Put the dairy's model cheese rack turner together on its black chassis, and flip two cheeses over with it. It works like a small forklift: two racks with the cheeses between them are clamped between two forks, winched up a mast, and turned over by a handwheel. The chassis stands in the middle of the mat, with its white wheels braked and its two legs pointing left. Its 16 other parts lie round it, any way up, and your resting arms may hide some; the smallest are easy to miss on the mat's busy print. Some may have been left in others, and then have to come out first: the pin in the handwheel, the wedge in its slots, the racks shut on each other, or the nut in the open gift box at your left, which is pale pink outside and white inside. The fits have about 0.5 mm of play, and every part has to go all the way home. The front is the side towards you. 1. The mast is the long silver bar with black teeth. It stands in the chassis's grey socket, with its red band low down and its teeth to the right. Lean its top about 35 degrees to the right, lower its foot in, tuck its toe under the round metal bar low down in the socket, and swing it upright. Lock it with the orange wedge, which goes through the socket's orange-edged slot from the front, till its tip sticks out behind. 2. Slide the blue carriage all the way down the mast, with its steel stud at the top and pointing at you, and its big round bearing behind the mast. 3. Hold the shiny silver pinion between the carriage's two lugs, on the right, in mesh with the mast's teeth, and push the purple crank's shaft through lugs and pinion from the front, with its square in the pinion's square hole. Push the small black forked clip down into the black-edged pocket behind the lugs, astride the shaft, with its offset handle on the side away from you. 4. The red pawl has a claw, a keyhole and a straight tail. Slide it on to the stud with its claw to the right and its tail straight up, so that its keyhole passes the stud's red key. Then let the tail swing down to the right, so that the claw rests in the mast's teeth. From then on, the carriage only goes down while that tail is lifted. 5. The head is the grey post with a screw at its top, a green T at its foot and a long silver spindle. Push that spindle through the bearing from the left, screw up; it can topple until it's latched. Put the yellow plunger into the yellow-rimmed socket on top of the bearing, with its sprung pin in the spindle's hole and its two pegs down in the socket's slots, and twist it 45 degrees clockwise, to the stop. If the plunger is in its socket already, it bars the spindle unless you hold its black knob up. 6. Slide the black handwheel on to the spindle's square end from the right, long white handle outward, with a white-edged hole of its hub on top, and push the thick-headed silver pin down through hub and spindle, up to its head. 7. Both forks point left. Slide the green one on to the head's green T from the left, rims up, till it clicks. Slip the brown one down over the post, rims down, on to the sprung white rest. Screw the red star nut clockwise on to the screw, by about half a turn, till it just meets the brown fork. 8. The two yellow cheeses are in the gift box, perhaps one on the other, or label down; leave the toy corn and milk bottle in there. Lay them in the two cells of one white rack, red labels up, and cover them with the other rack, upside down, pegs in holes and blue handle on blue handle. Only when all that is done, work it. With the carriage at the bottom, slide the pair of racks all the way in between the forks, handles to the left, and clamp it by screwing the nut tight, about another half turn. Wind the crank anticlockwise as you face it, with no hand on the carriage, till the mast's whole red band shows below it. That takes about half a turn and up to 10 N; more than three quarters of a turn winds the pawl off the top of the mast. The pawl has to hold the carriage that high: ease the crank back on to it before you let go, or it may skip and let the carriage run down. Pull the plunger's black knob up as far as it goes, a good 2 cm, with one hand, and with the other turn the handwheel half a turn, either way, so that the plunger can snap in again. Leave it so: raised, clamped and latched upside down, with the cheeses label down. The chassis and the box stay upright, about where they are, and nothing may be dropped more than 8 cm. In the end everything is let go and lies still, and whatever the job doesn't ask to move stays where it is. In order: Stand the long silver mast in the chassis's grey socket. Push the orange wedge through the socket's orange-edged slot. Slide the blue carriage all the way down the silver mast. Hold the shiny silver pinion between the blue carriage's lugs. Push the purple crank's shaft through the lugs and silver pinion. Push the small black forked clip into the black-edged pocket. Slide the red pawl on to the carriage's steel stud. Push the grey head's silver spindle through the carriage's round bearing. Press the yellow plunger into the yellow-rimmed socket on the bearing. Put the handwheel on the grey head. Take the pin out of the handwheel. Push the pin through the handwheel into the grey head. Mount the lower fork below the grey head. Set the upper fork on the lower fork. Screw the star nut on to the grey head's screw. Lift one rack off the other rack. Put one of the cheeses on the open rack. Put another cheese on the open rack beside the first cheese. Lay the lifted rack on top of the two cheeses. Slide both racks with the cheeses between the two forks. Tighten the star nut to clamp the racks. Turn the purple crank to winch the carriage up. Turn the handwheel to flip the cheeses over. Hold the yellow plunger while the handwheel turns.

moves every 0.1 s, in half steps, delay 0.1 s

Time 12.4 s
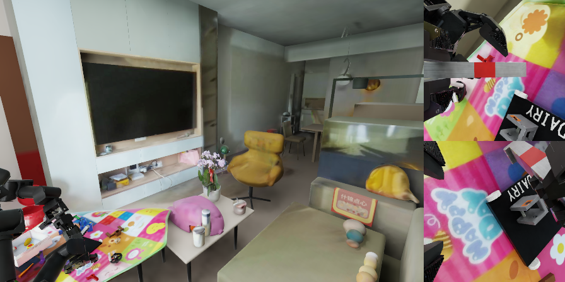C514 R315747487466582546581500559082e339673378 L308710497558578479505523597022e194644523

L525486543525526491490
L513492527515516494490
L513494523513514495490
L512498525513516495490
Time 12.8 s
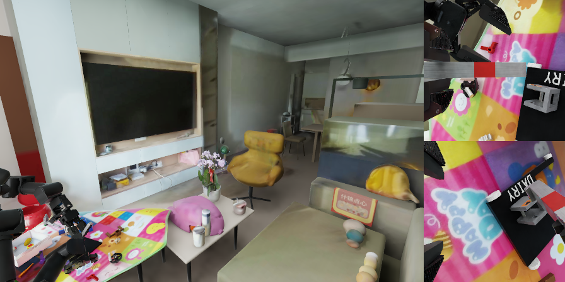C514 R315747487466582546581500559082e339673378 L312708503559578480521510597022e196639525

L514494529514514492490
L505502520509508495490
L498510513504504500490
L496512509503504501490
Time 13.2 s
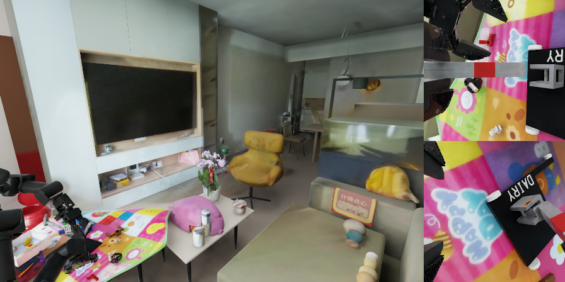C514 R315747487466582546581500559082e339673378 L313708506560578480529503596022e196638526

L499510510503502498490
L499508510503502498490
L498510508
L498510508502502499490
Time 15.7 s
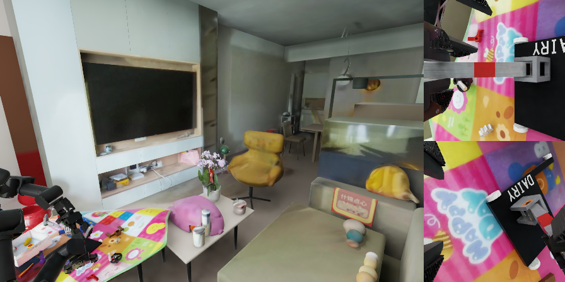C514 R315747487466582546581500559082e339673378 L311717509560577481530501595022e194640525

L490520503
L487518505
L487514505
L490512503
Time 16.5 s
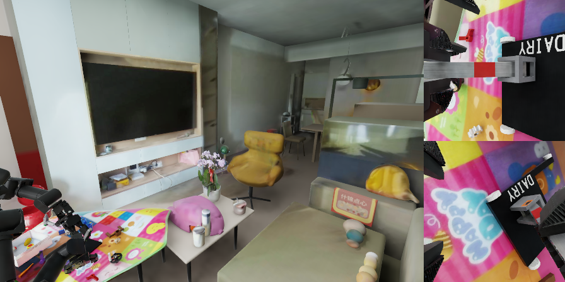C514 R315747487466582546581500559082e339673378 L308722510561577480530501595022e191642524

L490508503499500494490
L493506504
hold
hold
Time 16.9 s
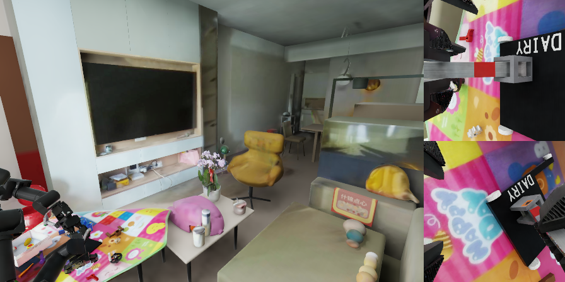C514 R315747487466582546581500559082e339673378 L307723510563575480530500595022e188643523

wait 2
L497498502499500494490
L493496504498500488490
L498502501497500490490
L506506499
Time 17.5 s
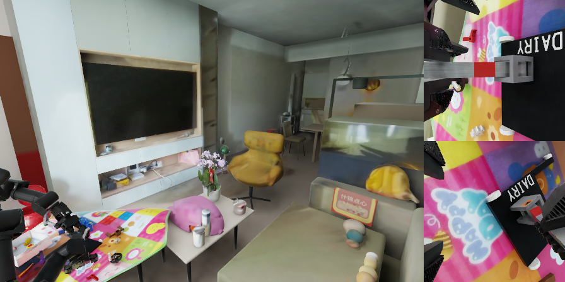C514 R315747487466582546581500559082e339673378 L306722510567571478531500595022e185644522

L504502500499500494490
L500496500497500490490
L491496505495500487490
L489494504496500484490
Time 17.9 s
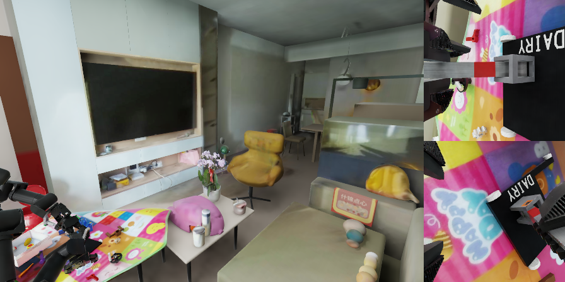C514 R315747487466582546581500559082e339673378 L306722510571566476531501595022e182645521

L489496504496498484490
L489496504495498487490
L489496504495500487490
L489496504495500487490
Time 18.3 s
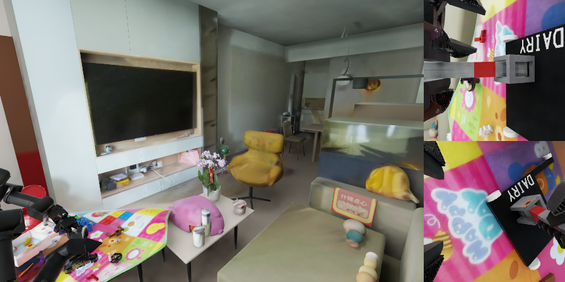C514 R315747487466582546581500559082e339673378 L304721511578557474531500595022e176647518

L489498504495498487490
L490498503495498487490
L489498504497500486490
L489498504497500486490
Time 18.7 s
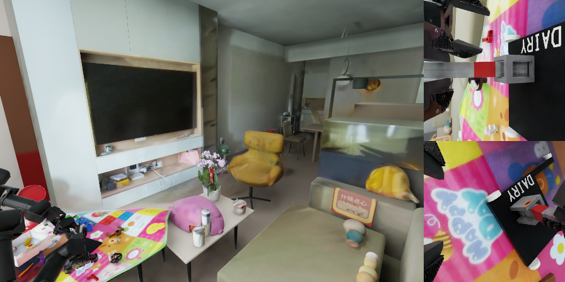C514 R315747487466582546581500559082e339673378 L301720512583548473531500595022e173649515

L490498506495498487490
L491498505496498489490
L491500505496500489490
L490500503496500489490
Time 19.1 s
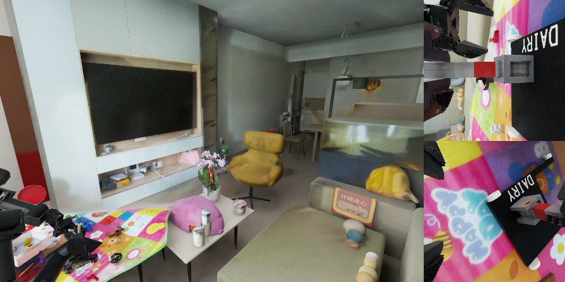C514 R315747487466582546581500559082e339673378 L299719512587540471531500595022e170652513

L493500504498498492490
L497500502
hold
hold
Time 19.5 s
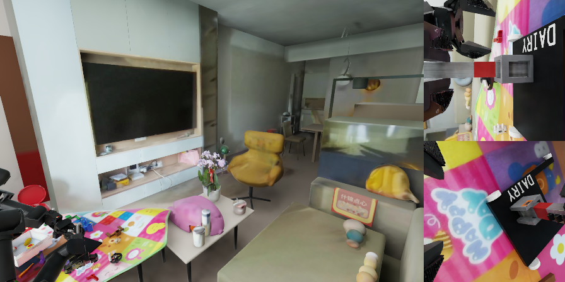C514 R315747487466582546581500559082e339673378 L298719513589536472531500595022e170653512

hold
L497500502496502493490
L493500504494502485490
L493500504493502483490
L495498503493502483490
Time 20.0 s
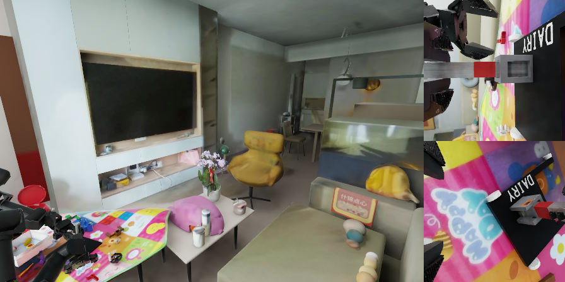C514 R315747487466582546581500559082e339673378 L297719513591528469532500595022e170656510

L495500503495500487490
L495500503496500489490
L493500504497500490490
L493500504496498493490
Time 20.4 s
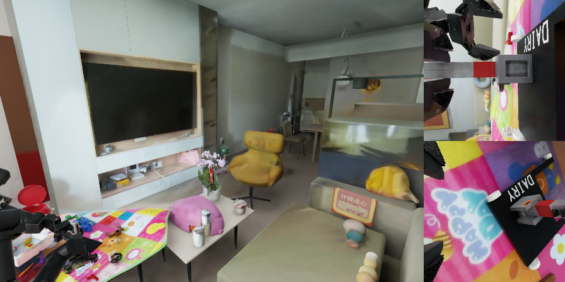C514 R315747487466582546581500559082e339673378 L295719514593519467533500594022e172659508

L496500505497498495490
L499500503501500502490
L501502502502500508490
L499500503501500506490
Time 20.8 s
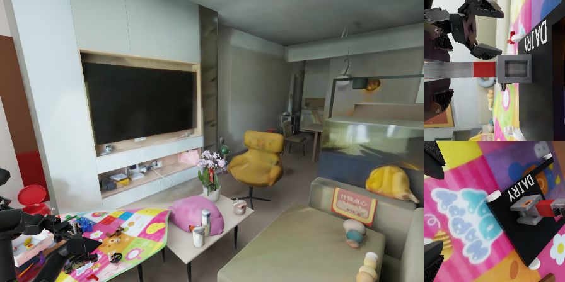C514 R315747487466582546581500559082e339673378 L295719514593519468533500595022e172660508

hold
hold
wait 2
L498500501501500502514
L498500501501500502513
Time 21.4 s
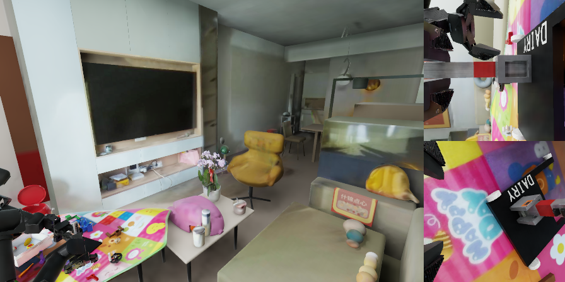C514 R315747487466582546581500559082e339673378 L294719514592520468533501595022e171659508

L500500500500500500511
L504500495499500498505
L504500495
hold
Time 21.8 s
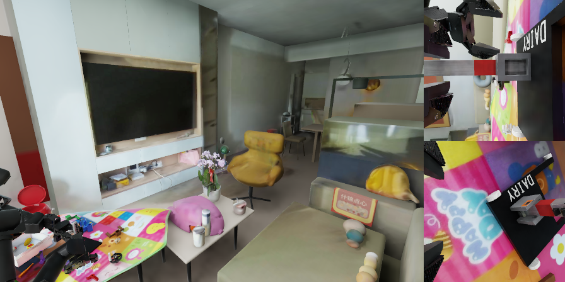C514 R315747487466582546581500559082e339673378 L294719514593520468532500595033e170659508

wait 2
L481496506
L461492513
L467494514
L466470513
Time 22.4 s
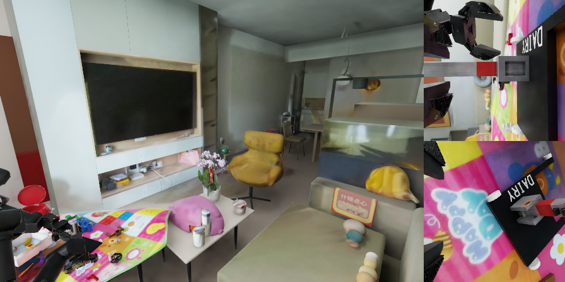C514 R315747487466582546581500559082e339673378 L289718516593520469532501595033e167656508

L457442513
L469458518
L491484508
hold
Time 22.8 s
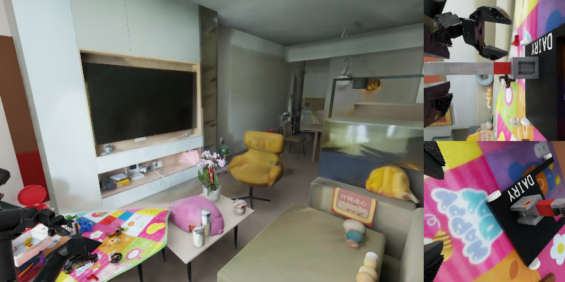C514 R315747487466582546581500559082e339673378 L284711518593520468532501595033e161652508

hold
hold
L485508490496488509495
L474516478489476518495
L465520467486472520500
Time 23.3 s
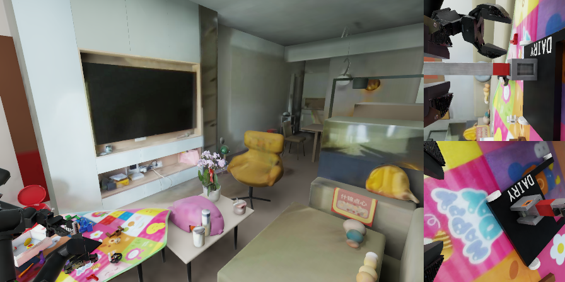C514 R315747487466582546581500559082e339673378 L282712517594525477523505597030e157649506

L467520466486472520500
L465520467488472519500
L466520469488470519500
L466520464486470520500
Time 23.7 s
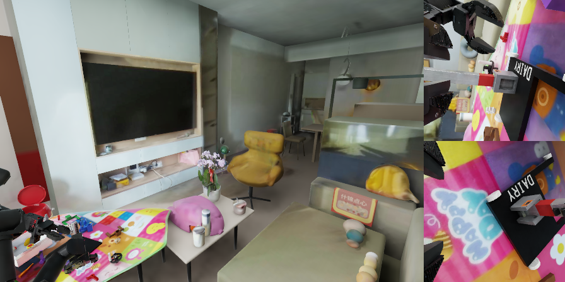C514 R315747487466582546581500559082e339673378 L275717511593537495499516599029e148643501

L468518463486472520500
L467520466486472520500
L468520468485470518500
L467520466485470518500
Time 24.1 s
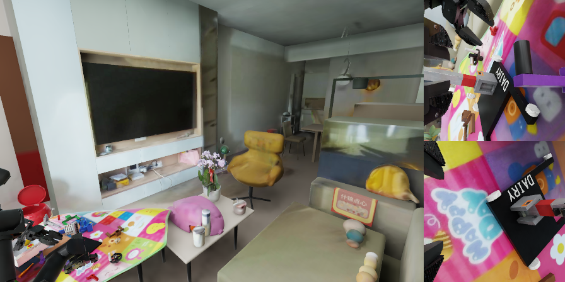C514 R315747487466582546581500559082e339673378 L268721506586550511474523594029e143640497

L467520466486472520500
L467520466488472519500
L469520465488472519500
L468522463486470520500
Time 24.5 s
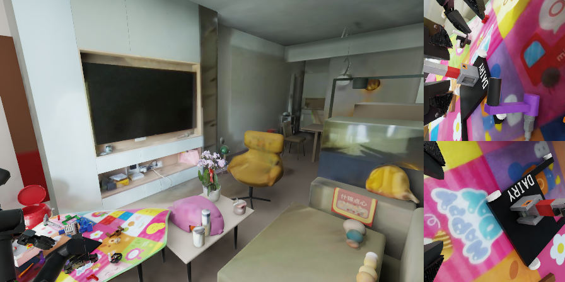C514 R315747487466582546581500559082e339673378 L261725500574563524451525583029e141640495

L470518464485472518500
L472518463485472518500
L471520466487470517500
L472518463487470517500
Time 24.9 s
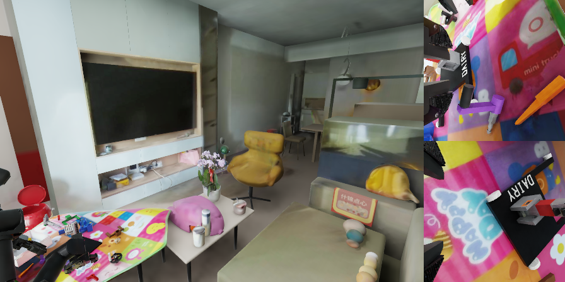C514 R315747487466582546581500559082e339673378 L254729495558575533430524567029e143644494

L469520462485472518500
L472518463485472518500
L471520466485470518500e515544482
L473520465485470518500e517546477
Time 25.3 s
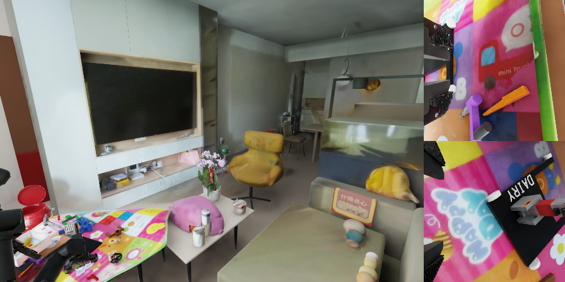C514 R315747487466582546581500559082e339673378 L247733488538585536414519548029e146652492

L471520466487470517500
L471518466487470517500
L470520467486470520500
L484512479493484511500
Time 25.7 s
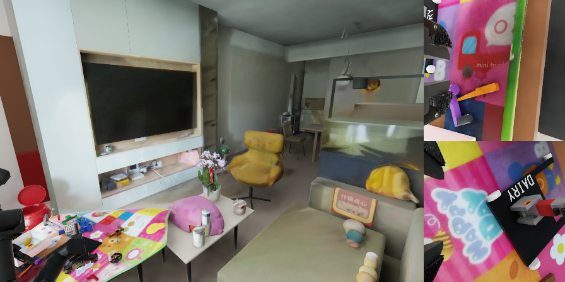C514 R315747487466582546581500559082e339673378 L240737482518592534404509526029e150660489

L487512482493486508500
L478514482493480511500
L484512479493482511500
L491508489495490507500
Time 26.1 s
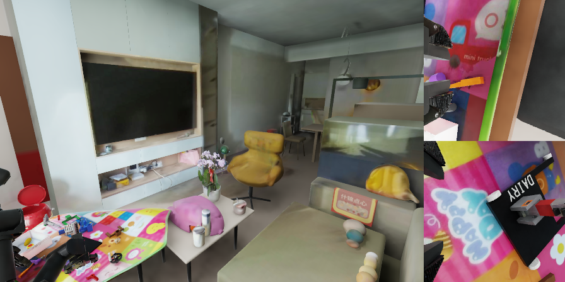C514 R315747487466582546581500559082e339673378 L237739479507595531401503514029e153665487

L493506492496492505500
L489506493497490506500
L490508490496490505500
L492506491496490505500
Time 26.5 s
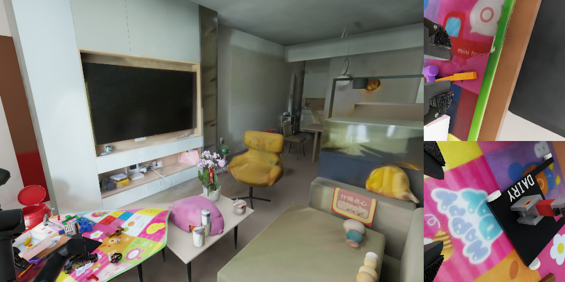C514 R315747487466582546581500559082e339673378 L235740477503596529400500508029e155667485

L491506492497492506500
L493506492496492505500
L492506493496492505500
L494504494498494504500e500508484
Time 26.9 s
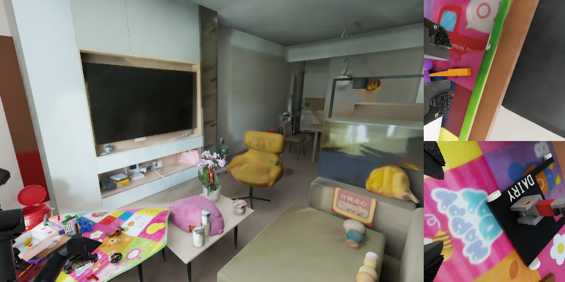C514 R315747487466582546581500559082e339673378 L234741476497596526400496503029e155669484

L498502497e497506486
hold
hold
hold
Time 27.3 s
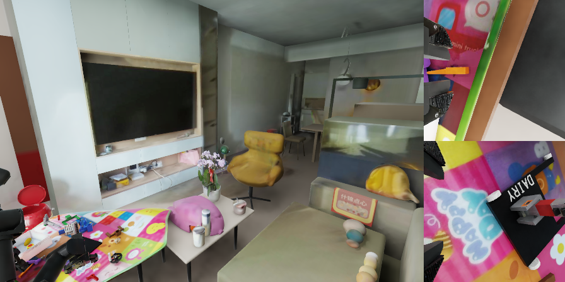C514 R315747487466582546581500559082e339673378 L233741475496597526400496501029e155669482

hold
L499516503
L497530506501500497500
L497544511
L493550511
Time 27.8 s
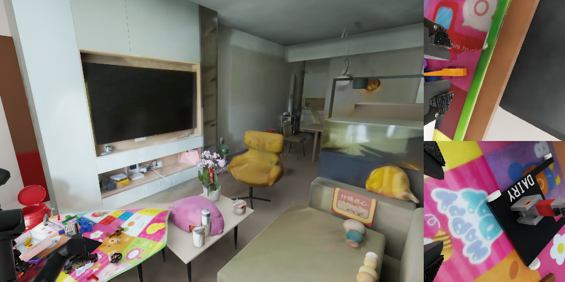C514 R315747487466582546581500559082e339673378 L233747476498597526400497502029e155669482

L495532507
L499510503500500500471
L503500501499500498471
L502500499499500498480
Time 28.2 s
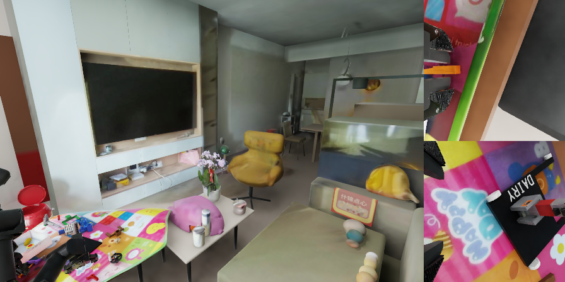C514 R315747487466582546581500559082e339673378 L233751477497597526400497502011e155669482

L500500500500500500489
L498500501500500500489
L500500500500500500489
L500484509
L502466520
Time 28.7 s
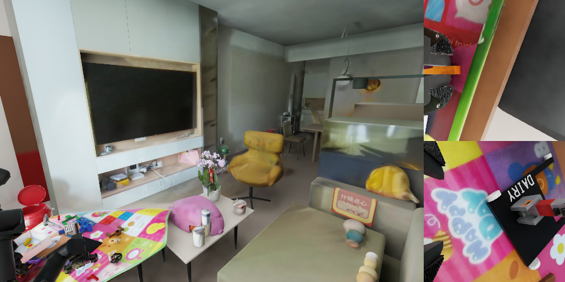C514 R315747487466582546581500559082e339673378 L233750477497597525400497502011e155669483

L504458528
L504456528
L503474517
L502492508
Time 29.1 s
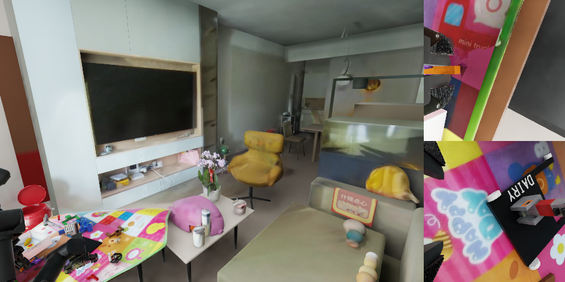C514 R315747487466582546581500559082e339673378 L233742482498597526400497502012e154667485

hold
hold
L528496505497504499490
L560492508495506496490
L571488512498506492490
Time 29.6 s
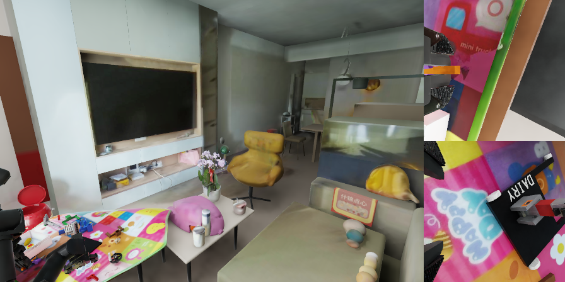C514 R315747487466582546581500559082e339673378 L239742482499597524400498504012e157668487

L568490510499508494490
L570490511497510495490
L569490512497508495490
L567490513500508496490
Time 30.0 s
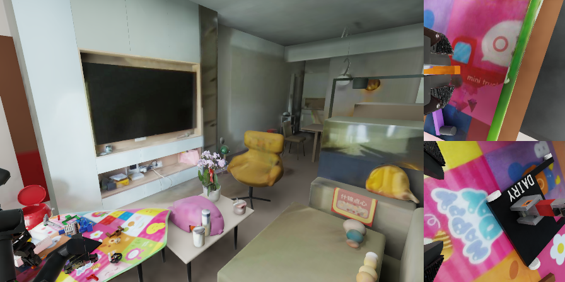C514 R315747487466582546581500559082e339673378 L252740484504598521401502510012e167673490

L572490510501512497490
L568488510501510497490
L569488512502510499490
L570490511503512501490
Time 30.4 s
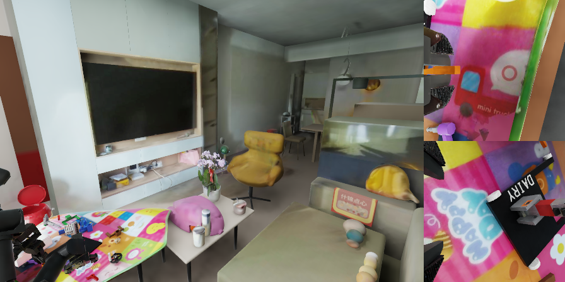C514 R315747487466582546581500559082e339673378 L265738485506598521402502518012e179676493

L569490509504512500490
L561492511505510502490
L553496509505510502490e559494524
L546496508504508500490e551490524
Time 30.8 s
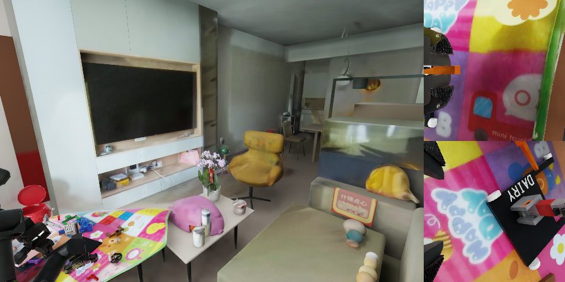C514 R315747487466582546581500559082e339673378 L278737487507597523403501526012e190677496

L537498509503506501490
L523498503
L516502505503502501490
L516506507
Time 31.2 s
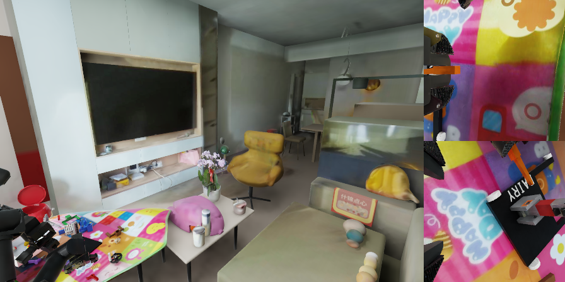C514 R315747487466582546581500559082e339673378 L283737488507597525404500528011e197675499

L517506509502504499490e520486519
L516506507e517484522
L511504507
L511504503501502502490
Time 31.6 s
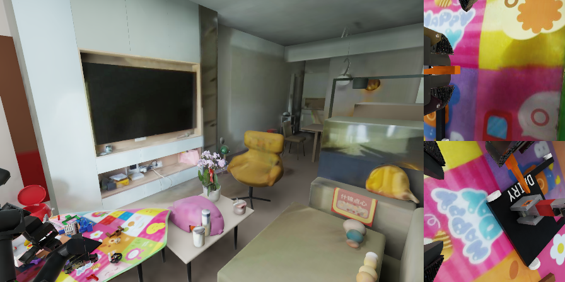C514 R315747487466582546581500559082e339673378 L286738490508596525405500530011e200674501

L511504503
L512504505
L509504504e513486515
L505500502e511486515
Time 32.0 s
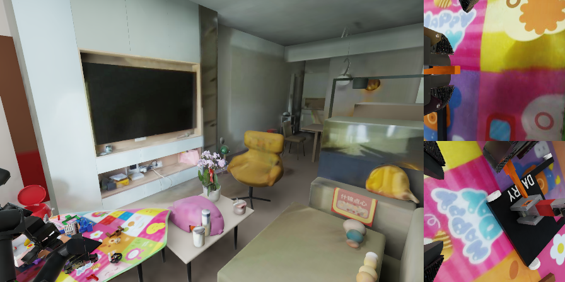C514 R315747487466582546581500559082e339673378 L287739490507597525405499530011e201673502

hold
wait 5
L501500502
L502500508
L502500512
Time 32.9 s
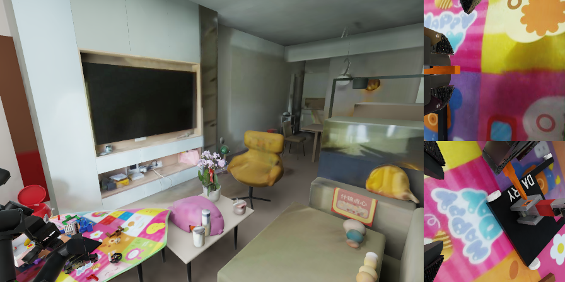C514 R315747487466582546581500559082e339673378 L288739491508596525405499531011e203671504

L502502512e508482518
L501502513e509480520
L502500515
L501500513
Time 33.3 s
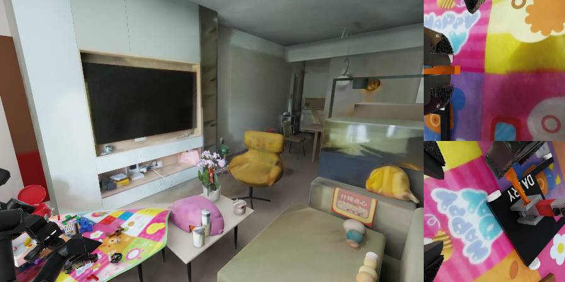C514 R315747487466582546581500559082e339673378 L288739493508596525405499531011e203669506

L500502509
L499500507
L498500505
hold
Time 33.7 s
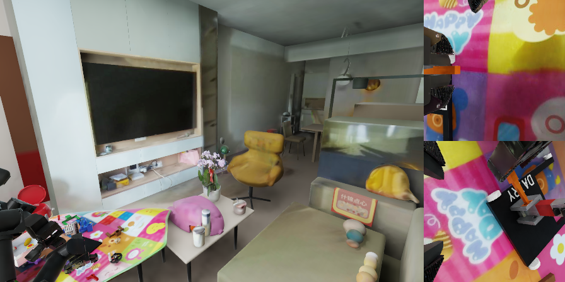C514 R315747487466582546581500559082e339673378 L288739494507596525405499531012e204668507

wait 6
L503500510
L506500519
L508500523
L505500513
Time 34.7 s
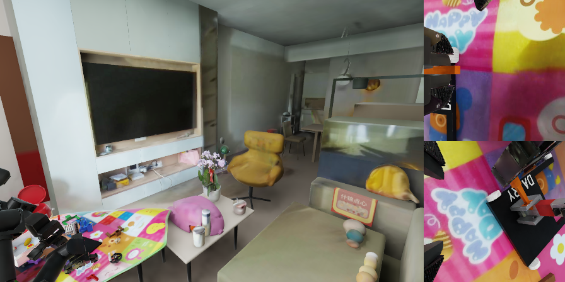C514 R315747487466582546581500559082e339673378 L289739497507596525405499531012e204667508

L503500510e508484514
L503500510e509482516
L502500512
L503500510
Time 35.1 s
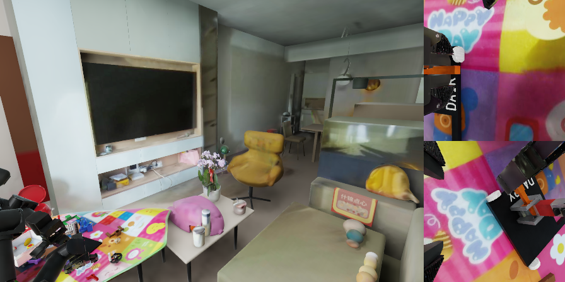C514 R315747487466582546581500559082e339673378 L290739499507596525405499531012e205665510

L503500510
L505500509
L504500507
Le508488509
